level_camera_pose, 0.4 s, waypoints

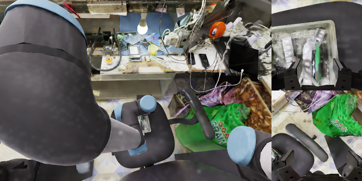R 498 246 297, 1 100 -3, 80 -2 -61, 85. L 70 745 272, -1 98 21, 100 0 3, 51. Camera 561, 3 86 51, 100 -3 0
R624562324501600497580498439085 L517686318499598521600500503051

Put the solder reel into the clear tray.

L517685318499598521600500503056
